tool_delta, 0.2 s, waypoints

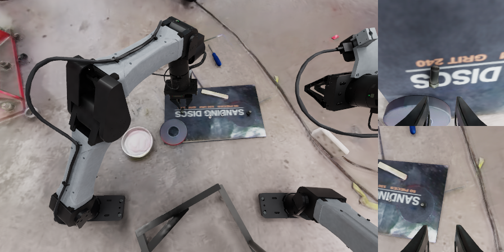R 303 329 224, -18 77 61, 97 6 22, 25. L -17 515 274, 6 96 -28, 100 -7 -1, 24. Camera 567, 1 94 35, 100 -1 0

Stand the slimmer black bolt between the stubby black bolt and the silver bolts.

R500500500500500500500 L500495496499496502501
